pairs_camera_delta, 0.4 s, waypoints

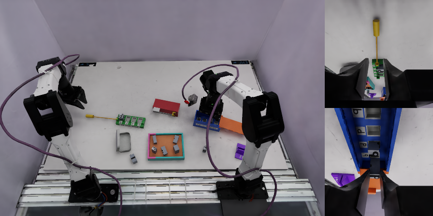R 257 41 942, 3 57 82, 27 -80 54, 19. L -386 -17 947, 2 56 83, 17 -82 55, 30. Camera 881, -2 -56 -83

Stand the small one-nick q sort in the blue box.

R: position x=+1 y=+12 z=+10 rotation rx=-0.1 ry=-0.3 rz=+0.1 grip=-19 | L: position x=+1 y=+0 z=+0 rotation rx=+0.2 ry=+0.1 rz=+0.1 grip=+1
